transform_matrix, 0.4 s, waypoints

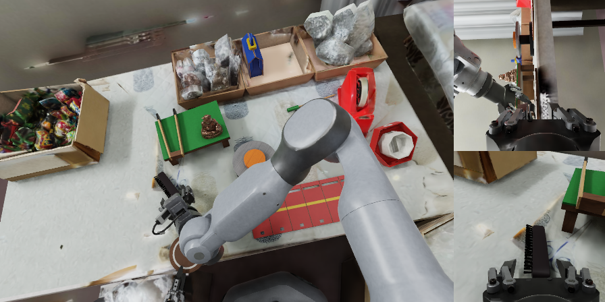R 474 153 18, 71 29 -64, 38 -92 0, 65. L 243 172 2, 89 -47 0, 0 0 -100, 31. Camera 137 -56 851, 45 0 -89, -27 -95 -14
right matrix: 0.591 0.384 0.709 0.474 0.247 -0.923 0.294 0.153 0.767 0.002 -0.641 0.018; gripper: 0.065
left matrix: -0.465 -0.003 0.885 0.243 -0.885 -0.002 -0.465 0.172 0.004 -1.000 -0.002 0.002; gripper: 0.031

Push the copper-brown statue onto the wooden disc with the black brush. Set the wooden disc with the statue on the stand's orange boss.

right matrix: 0.591 0.385 0.708 0.474 0.249 -0.923 0.294 0.153 0.767 0.003 -0.642 0.018
left matrix: -0.467 -0.003 0.884 0.242 -0.884 -0.002 -0.467 0.170 0.003 -1.000 -0.002 0.003; gripper: 0.030
